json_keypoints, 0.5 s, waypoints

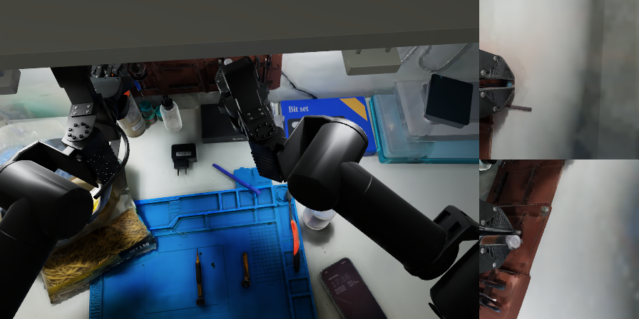R 637 59 200, 90 23 -37, 30 -94 14, 17. L 652 278 263, 97 1 -22, 2 -100 5, 12. Camera 158 78 833, 41 -3 -91, -7 -100 0
{"right": {"points": [528.6, 31.8, 243.8, 631.2, 76.7, 196.8, 642.3, 41.4, 202.2]}, "left": {"points": [535.4, 277.4, 290.2, 652.6, 262.3, 264.2, 652.0, 294.0, 262.5]}}

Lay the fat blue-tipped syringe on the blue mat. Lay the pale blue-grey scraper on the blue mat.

{"right": {"points": [521.7, 31.1, 246.3, 626.9, 67.7, 200.5, 632.8, 48.9, 203.5]}, "left": {"points": [520.4, 268.8, 337.2, 640.1, 268.0, 324.0, 638.4, 287.9, 322.7]}}
